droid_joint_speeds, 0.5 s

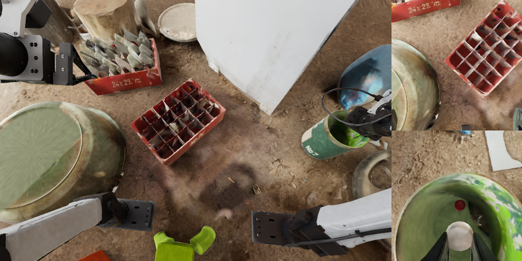R joints -37 113 57 2 0 0, 356 -522 224, 46 -35 -82, -61 -79 1, 21. L joints 13 76 98 -85 5 12, 267 297 534, 45 0 -89, 0 -100 0, 98. Camera 55 -2 789, 38 7 -92, 8 -100 -4

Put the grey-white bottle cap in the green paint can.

[0.00, 0.43, 0.19, 0.24, 0.00, -0.01, 0.84, 0.00, 0.00, 0.00, 0.00, 0.00, 0.00, 0.00]
